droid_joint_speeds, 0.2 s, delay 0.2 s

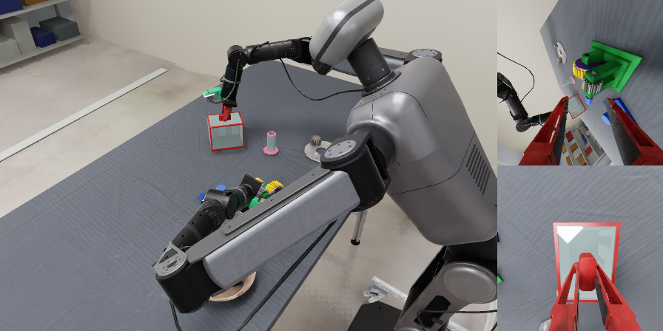R joints 35 159 -119 -3 -71 -4, 615 -199 135, 16 18 -97, 69 -72 -2, 20. L joints -9 120 -46 27 25 111, 303 95 136, 12 -83 -55, 16 56 -81, 51. Camera -140 808 906, 42 -66 -63, -84 -54 0

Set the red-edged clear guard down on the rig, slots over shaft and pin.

[0.00, -0.01, -0.01, 0.00, 0.00, -0.02, 1.00, 0.00, 0.00, 0.00, 0.00, 0.00, 0.00, 0.43]
